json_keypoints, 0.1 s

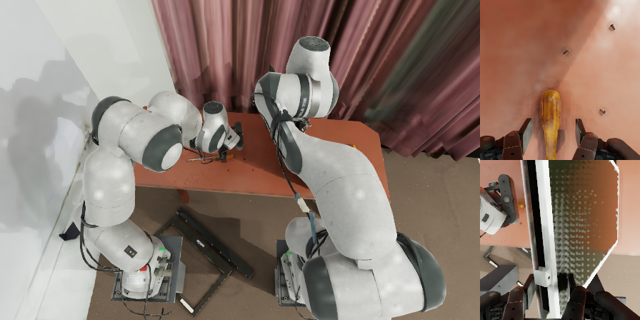R 336 -172 392, -2 7 -100, 0 -100 -7, 42. L 447 31 30, 0 -8 -100, -99 -11 0, 55. Camera -180 -41 1171, 47 0 -88, 3 -100 2
{"right": {"points": [338.9, -180.3, 512.2, 336.5, -141.1, 394.6, 336.5, -202.9, 390.4]}, "left": {"points": [446.0, 40.2, 150.0, 409.4, 26.3, 30.6, 483.8, 34.8, 30.3]}}

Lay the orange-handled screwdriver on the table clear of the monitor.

{"right": {"points": [348.8, -180.8, 518.1, 348.1, -159.2, 399.5, 348.8, -182.0, 397.5]}, "left": {"points": [448.6, 42.2, 141.2, 411.4, 29.1, 21.8, 486.3, 35.8, 21.4]}}
